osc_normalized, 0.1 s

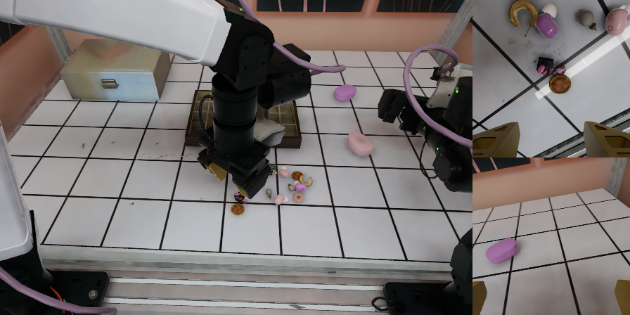R 362 -337 101, 97 -11 -22, -13 -98 -11, 93. L 168 21 76, -1 2 -100, -61 -79 -1, 41. Camera -151 4 468, 69 3 -72, 3 -100 -1

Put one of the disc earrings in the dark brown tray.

[0.000, 0.000, 0.000, 0.000, 0.000, 0.000, -1.00, -0.012, -0.002, -0.017, -0.001, 0.001, -0.011, 0.12]
